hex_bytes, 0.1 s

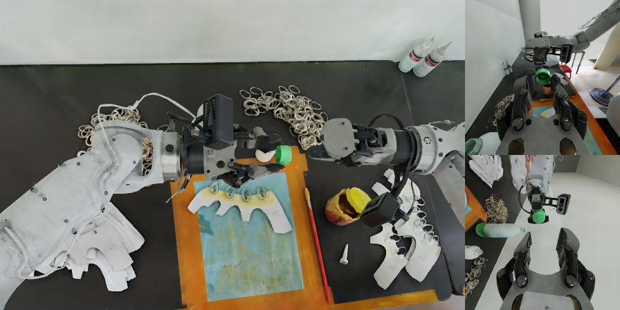R 226 585 237, -100 0 -4, 0 -100 0, 53. L 160 602 223, 99 -11 3, 3 1 -100, 28. Camera 885, 14 93 34, 99 -15 0

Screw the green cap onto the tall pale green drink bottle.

80080080080080080091280C7F28108048147FAE6F
